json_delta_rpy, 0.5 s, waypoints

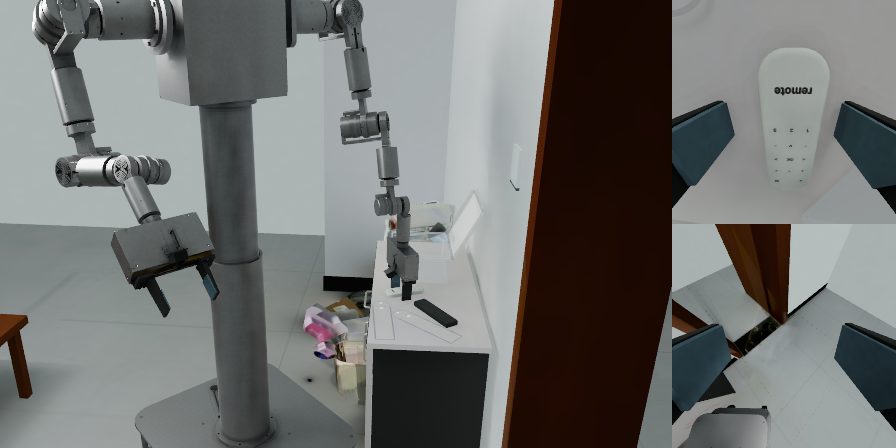R 545 -388 380, 76 2 -65, 2 -100 -1, 82. L 242 449 17, -1 1 -100, -92 39 1, 80. Base. Camera 1402 -769 845, -73 60 -34, 64 77 0

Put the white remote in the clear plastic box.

{"right": {"position": {"x": -0.1, "y": -0.2, "z": -0.3}, "rotation": {"roll": -0.1, "pitch": -0.1, "yaw": 0.0}}, "left": {"position": {"x": 4.4, "y": -3.2, "z": 0.9}, "rotation": {"roll": -0.2, "pitch": -0.3, "yaw": -0.1}, "grip": 0.40}}
